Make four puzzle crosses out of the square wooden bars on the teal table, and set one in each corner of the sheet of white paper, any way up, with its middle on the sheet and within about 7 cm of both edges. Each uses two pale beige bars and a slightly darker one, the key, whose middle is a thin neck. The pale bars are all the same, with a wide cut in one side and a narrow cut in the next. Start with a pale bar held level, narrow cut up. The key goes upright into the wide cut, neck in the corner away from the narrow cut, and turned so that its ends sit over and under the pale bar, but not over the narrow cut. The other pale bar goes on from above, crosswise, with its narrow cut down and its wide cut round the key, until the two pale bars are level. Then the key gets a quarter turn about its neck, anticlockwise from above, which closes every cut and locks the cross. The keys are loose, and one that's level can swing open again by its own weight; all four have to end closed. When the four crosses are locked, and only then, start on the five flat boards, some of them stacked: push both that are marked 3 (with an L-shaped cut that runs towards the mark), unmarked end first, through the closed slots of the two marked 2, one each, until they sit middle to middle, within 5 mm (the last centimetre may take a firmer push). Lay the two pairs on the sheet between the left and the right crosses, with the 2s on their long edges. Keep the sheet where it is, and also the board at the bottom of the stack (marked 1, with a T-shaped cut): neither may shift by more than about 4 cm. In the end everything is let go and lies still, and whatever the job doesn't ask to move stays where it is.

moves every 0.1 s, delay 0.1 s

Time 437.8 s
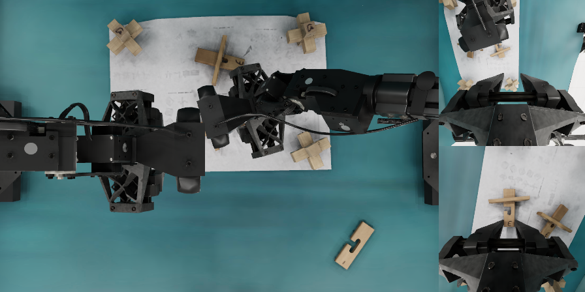C588 R507670269463592490474500597027 L478637253529596498499498400043

R502503501 L505496501
R502502501 L504496501
R502501501 L502498501
hold
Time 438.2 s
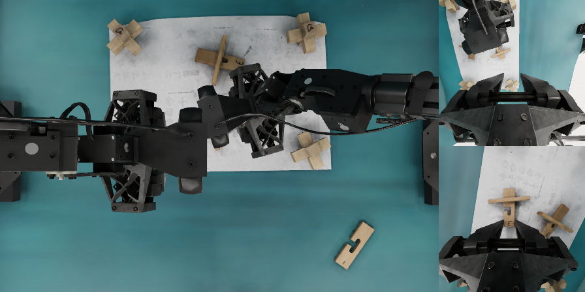C588 R507671269463592490474500597027 L479636253530595498499498400043

hold
hold
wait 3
R511494499 L513503494498500491500
R522488497 L526506488496500481500
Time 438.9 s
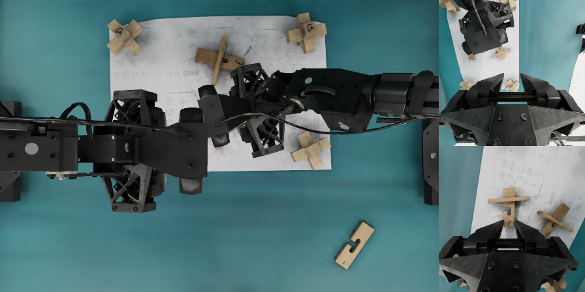C588 R508671269464593490475500597028 L480636253532595498499498400043

R526474496 L534509485494498471500
R523463495 L536509484493497467500
R499459498501499503490 L529511492495494466500
R478462502 L520513500497491468500
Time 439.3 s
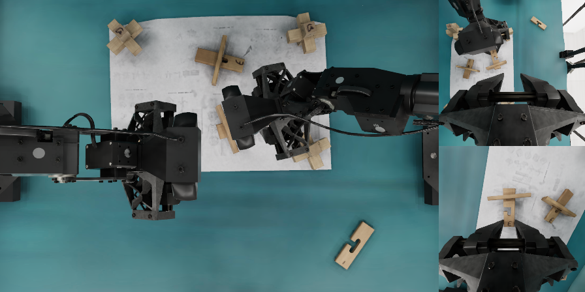C588 R517666268466594490474501597028 L493637248563577493499491400043

R466467503500500503490 L504522511500488472500
R465472502500500504490 L492529519503486476500
R476483500 L476533528507484481500
R485489498 L466533533510483485500
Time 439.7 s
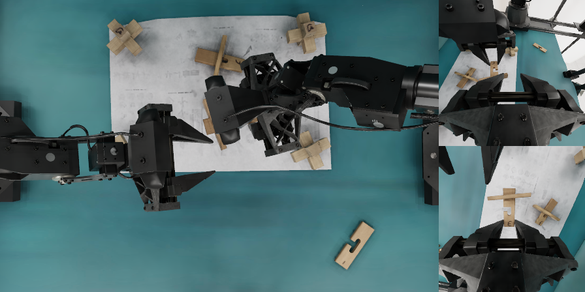C588 R511658269466593490474502597028 L496644253586551504510490401043

R489491497 L471526529510487490500
R490492497 L481517523509491494500
R490492497 L489511513505495498500
R490491497 L492508507502497500500
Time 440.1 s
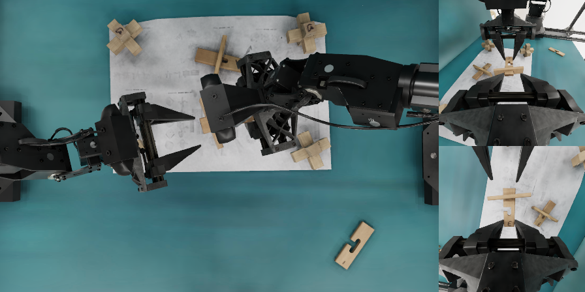C588 R510657270466593490474501597028 L490651262590538521524498403043

R493493497 L493507502
R496496497 L492506502
R497497497 L493506501
R498497499 L493506500
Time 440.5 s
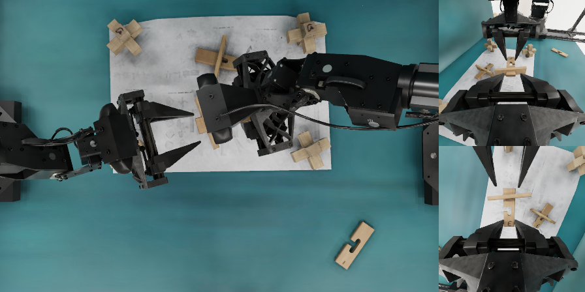C588 R508656269464593490474501597028 L489651263590537523526499403043

R499498500 L495504500
L497502500
hold
hold
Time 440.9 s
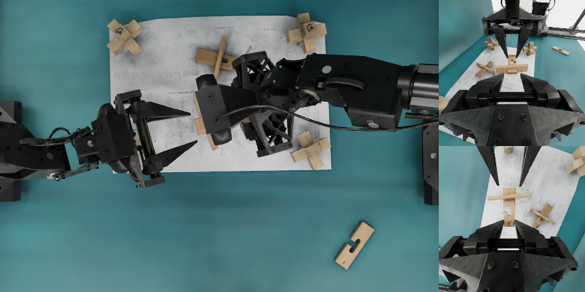C588 R508655269464593490474501597028 L488652263590538524526499403043

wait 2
L504500501499501502500
L507502503499500504500
L512500504
L515497507
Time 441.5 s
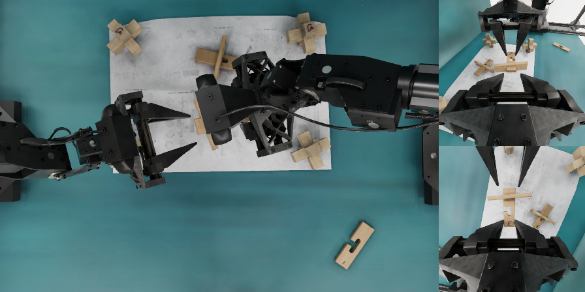C588 R508655269464593490474501597028 L488654263588541522524500403043

L515498507
L514498507
L513499506
L513498506
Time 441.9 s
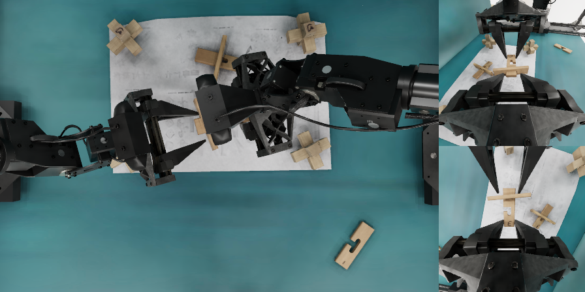C588 R508655269464593490474501597028 L492654264588542522525500403043

L514498506
L514498506
L514497506
L512498506
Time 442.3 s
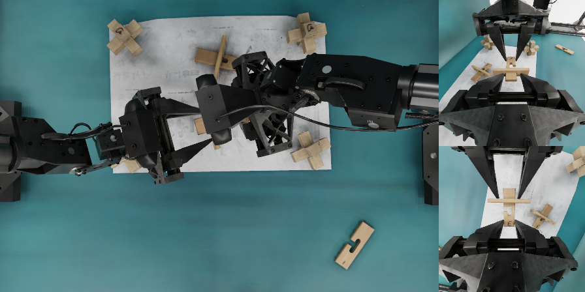C588 R508655269464593490474501597028 L495655265588542522525500403043

L512497506
L511497506
L510497506
L509496505
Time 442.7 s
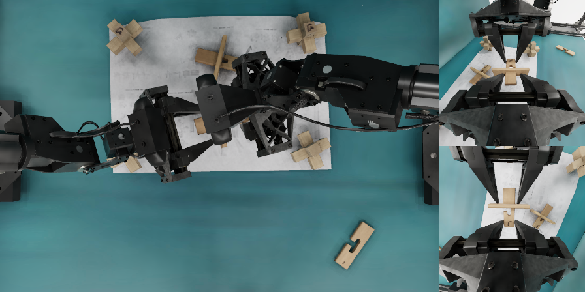C588 R508655269464593490474501597027 L498655265588542522525500403043

L507496505
L505496504
L505496504
L504496504
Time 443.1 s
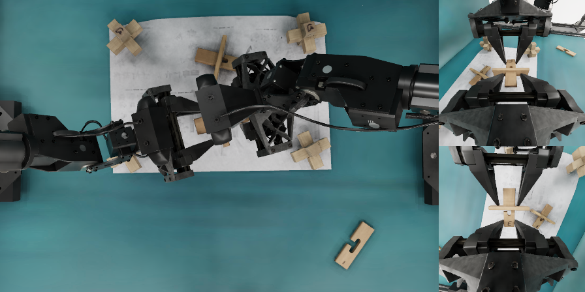C588 R508655269464593490474501597027 L499655266588542522525500403043

L503497503
L502498502
L501499501
hold
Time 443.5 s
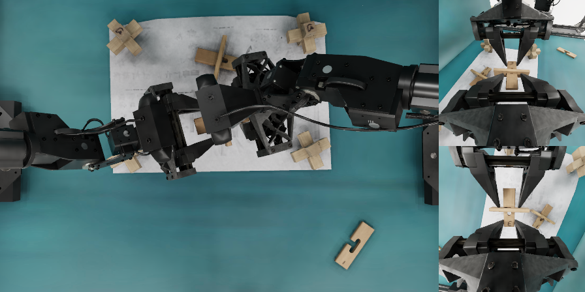C588 R508655269464593490474501597027 L500654267588541523525499403043

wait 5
L484498495
L468496490
R500508500 L461493487
R500515500 L462492486
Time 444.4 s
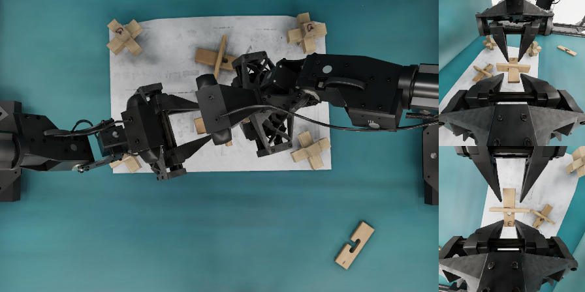C588 R507655269464593490474501597027 L494654266588542524526499404043

R501525500 L475495490
R504535500 L486497495
R505535500 L493499498
R505533499 L495499498
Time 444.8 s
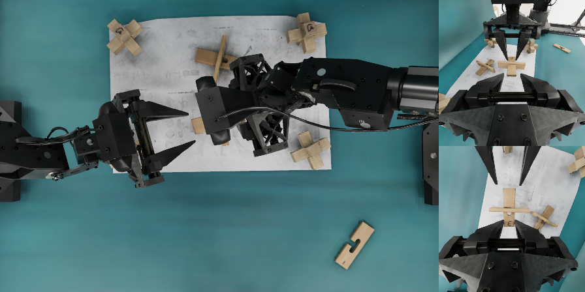C588 R506660269462592490474500597027 L487653264588541523526499403043

R505527499 L496499498
R505522499 L496499498
R505519499 L497499498
R505518499
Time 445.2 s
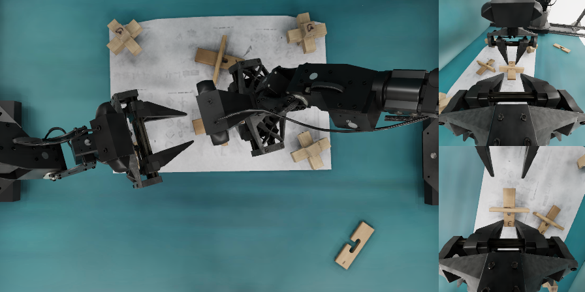C588 R506666269461592490475500597027 L486653263588541523526499403043

R506516499500499497490
R506515499500499497490
R506513499
R506511499
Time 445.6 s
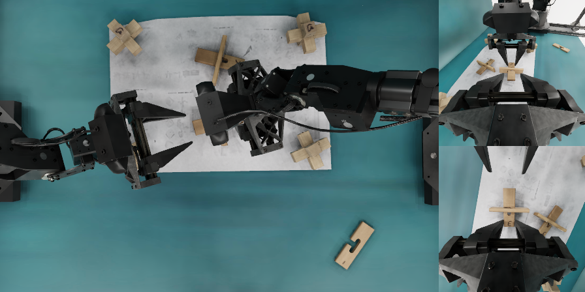C588 R506668269462592490474499597027 L486653263588541523526499403043

R506511498
R506511498
R505508499
R503505500
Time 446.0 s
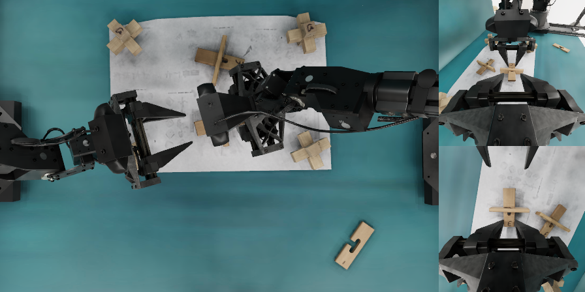C588 R507670269463592490474500597027 L486652263588541523526499403043

R502502500
hold
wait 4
R500500501500500500516
R500500501500500500516
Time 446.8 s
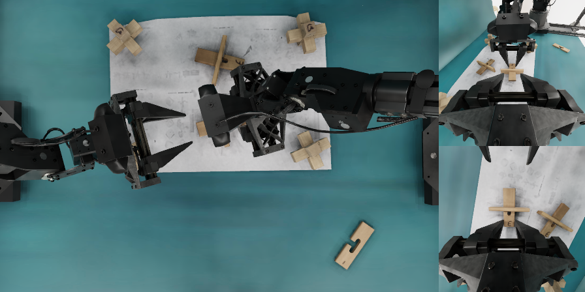C588 R507671269464593490474500597028 L486652263588541523526499403043

R500500501500501500514
R500500500
R500500500
hold
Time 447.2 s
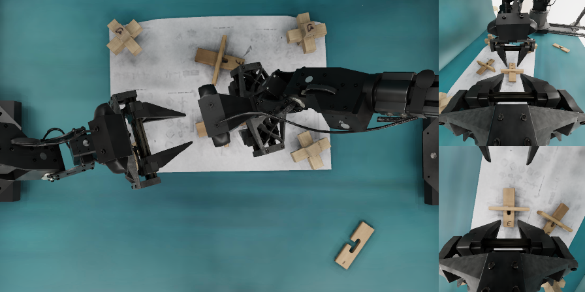C588 R507671269464593490474500597042 L486652263588541523526499403043

hold
R504483501 L499487488495506503500
R508466502 L499474475490512507500
R510446512 L487458468488517512500
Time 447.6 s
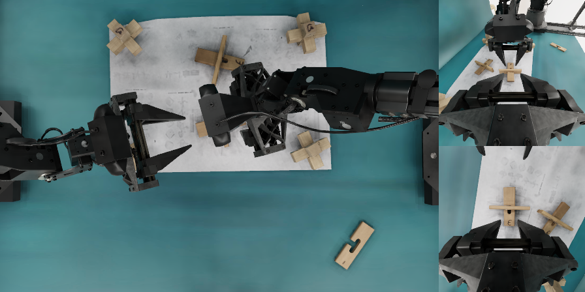C588 R508669269465593490474501597042 L485650260588544518521497402043

R509437521 L476449467489518515500
R506445528 L458445477495516517500
R501454529 L444447486501514519500
R498471519 L430453500505508520500
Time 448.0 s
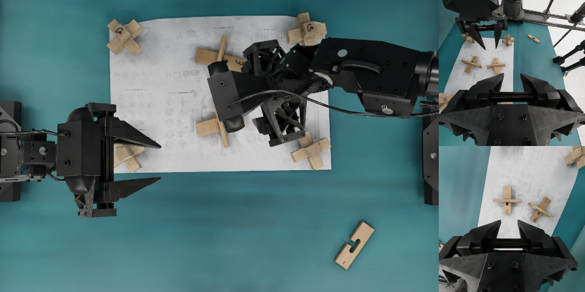C588 R513651275466593489474502597042 L471631248577563492499489401043

R497483510 L423459510508504520500
R495488504501499503500 L434471515508500516500
R495490504501499503500 L447480515506497512500
R495490504501500503500 L472489511503497507500
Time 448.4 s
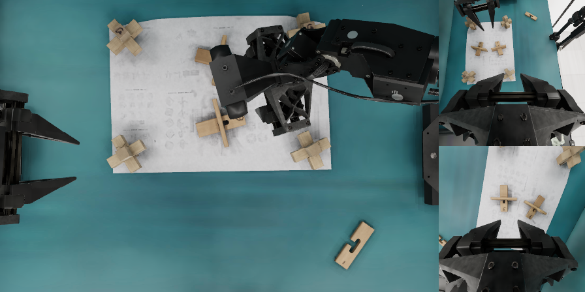C588 R513650276466593489474502597042 L448621251565576495495497400043

R495490504 L490493506501498503500
R496492503 L501496504
R498496502 L503496503
R499497501 L504496502
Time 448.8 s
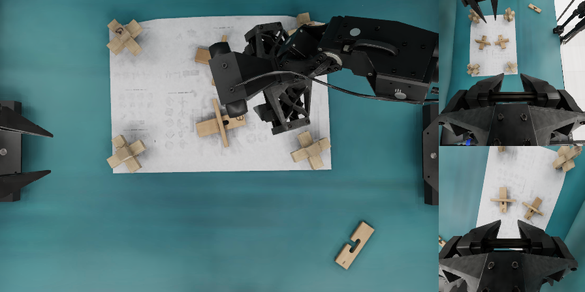C588 R512647277464593490474501597042 L443620253562578497497499400043

L504496502
L503498501
L502499501
hold
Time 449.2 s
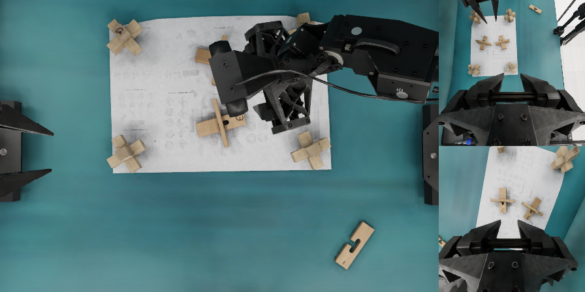C588 R512647277464593490474500597042 L444619254562578497497499400043

hold
hold
hold
R508486491500502501500
R517473481501503503500
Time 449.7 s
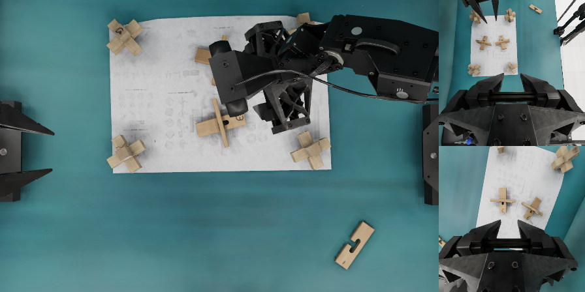C588 R512646277463593490475500597042 L444619254562579497498499400043

R533461468501504504500
R544458457501504504500
R554461456500505505500
R559466459500505506500
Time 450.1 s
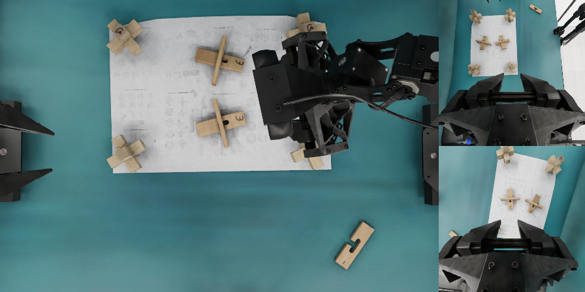C588 R525628266454589495483497599042 L444619254562579497498498400043

R562476465499506507500
R563483470499507507500
R560493476497507506500
R557500480497506506500
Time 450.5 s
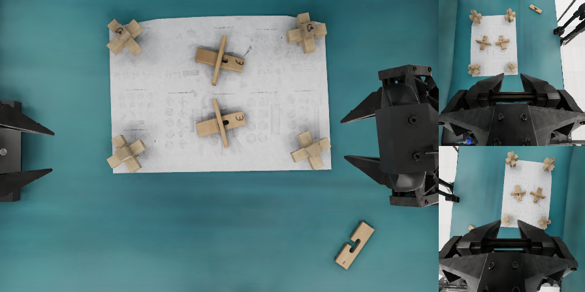C588 R543618256444583498493498600042 L444619254562579497498498400043

R544508488497505504500
R532511491498503502500
R517514496
R508513497501499496500
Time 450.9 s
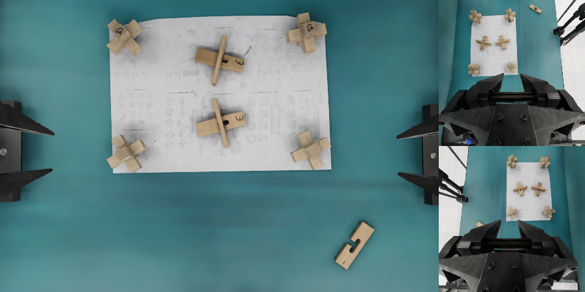C588 R558615251435576499500502600042 L444619254562579497498498400043

R502513499501499496500
R500513499501499495500
R499513499501499495500
R499513499501499495500
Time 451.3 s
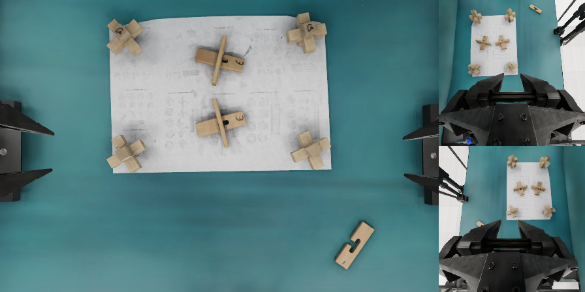C588 R559616251436576499500501600042 L444619254562579497498498400043

R500510498500499496500
R500506499
R500503500
hold
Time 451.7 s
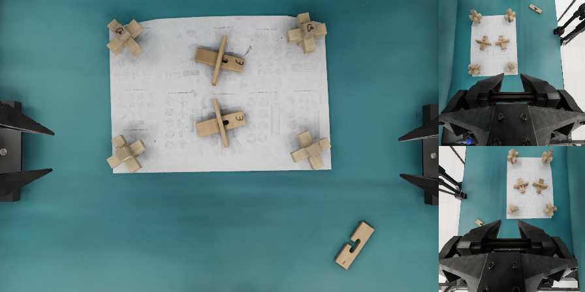C588 R558618251438579499499501600042 L444619254562579497498498400043

hold
hold
hold
hold
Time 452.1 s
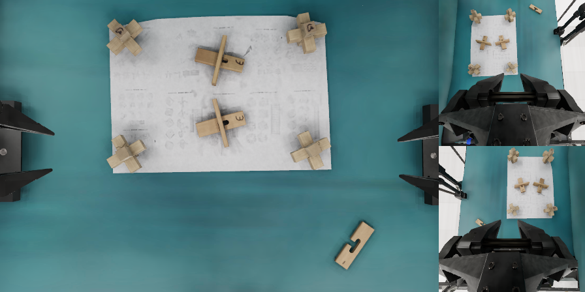C588 R558619251439579499499501600042 L444619254562579497498498400043

hold
hold
hold
hold
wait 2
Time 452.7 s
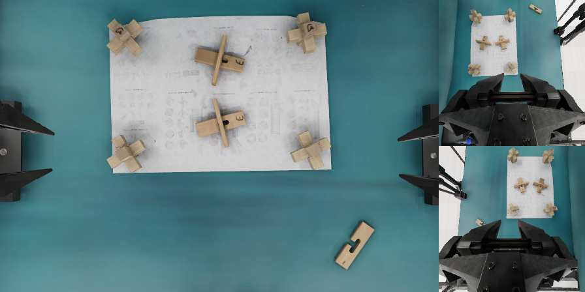C588 R558619251439579499499501600042 L444619254562579497498498400043

hold
hold
hold
hold
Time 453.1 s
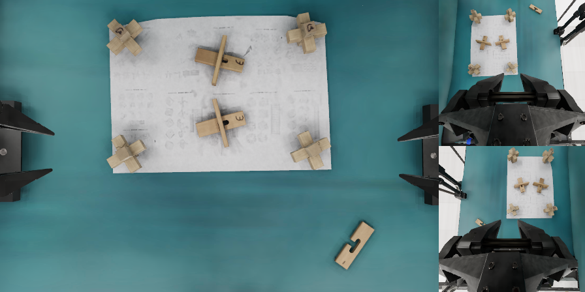C588 R558619251439579499499501600042 L444619254562579497498498400043

done
